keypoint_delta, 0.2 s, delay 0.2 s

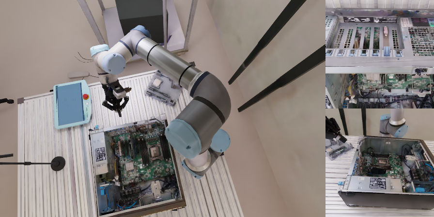R -206 846 232, 15 71 -69, 98 0 21, 0. Camera 1114, 0 96 29, 100 0 0

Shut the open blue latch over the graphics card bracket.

R497599510504500501495500499
